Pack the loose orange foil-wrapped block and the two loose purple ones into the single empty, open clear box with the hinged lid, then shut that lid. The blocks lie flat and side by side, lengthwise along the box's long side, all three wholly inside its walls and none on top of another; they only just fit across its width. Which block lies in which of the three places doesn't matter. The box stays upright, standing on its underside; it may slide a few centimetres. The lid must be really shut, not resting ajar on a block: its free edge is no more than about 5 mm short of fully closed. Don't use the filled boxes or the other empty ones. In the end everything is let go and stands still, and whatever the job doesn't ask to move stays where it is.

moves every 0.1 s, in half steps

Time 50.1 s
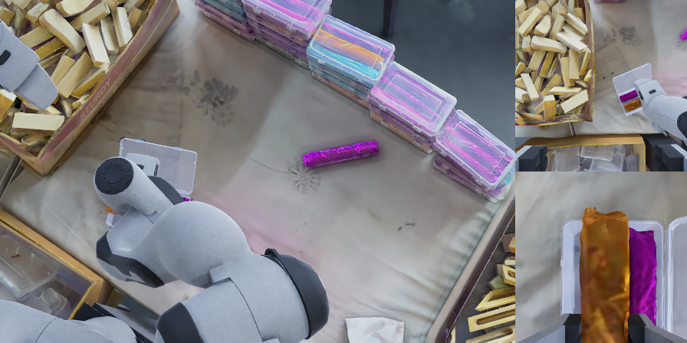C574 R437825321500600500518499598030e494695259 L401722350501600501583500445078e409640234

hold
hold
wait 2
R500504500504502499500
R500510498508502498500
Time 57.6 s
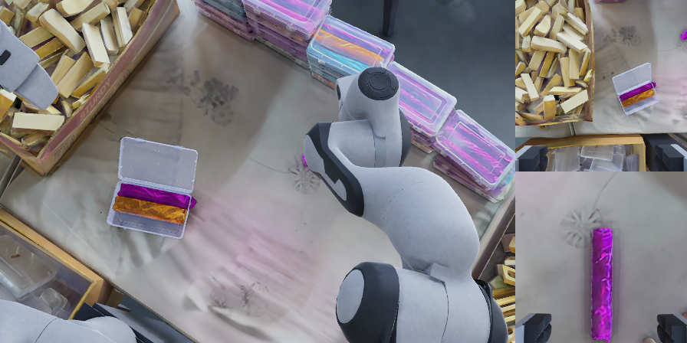C574 R547813359499600500478499598078e549698260 L401722350501600501583500445078e409640234

R502506502
R506504499
R506500499
R506498499
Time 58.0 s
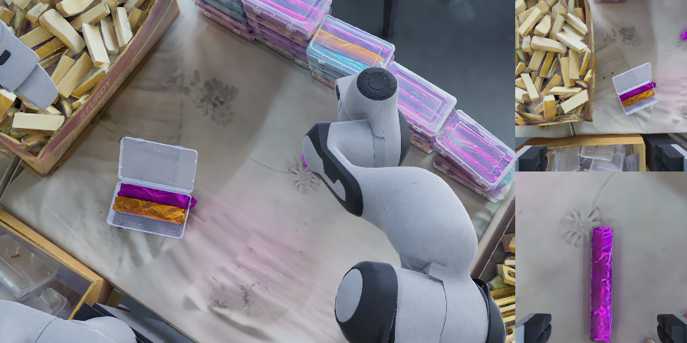C574 R547814360499600500478500597078e549699260 L401722350501600501583500445078e409640234

hold
hold
hold
hold
hold
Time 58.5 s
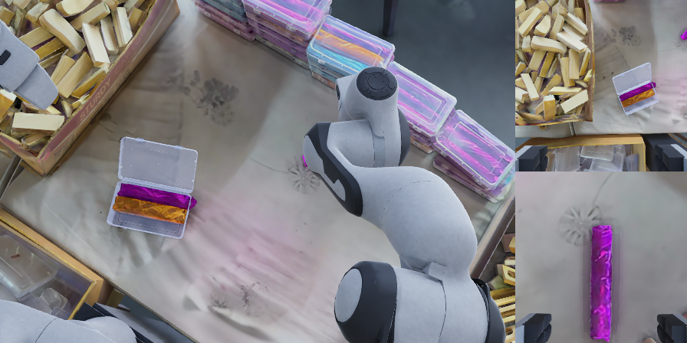C574 R548814360500600500478500598078e549699260 L401722350501600501583500445078e409640234

hold
hold
hold
R497512496500500500495
R493524495500500500495
